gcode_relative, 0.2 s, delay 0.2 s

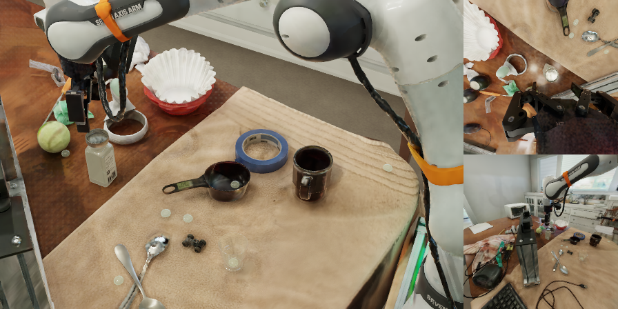R 701 -94 156, 0 0 -100, -31 95 0, 89. Camera 38 814 1084, 28 -67 -68, -92 -38 0

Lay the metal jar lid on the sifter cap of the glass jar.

G91 G1 X-0.2 Y0.0 Z-1.8
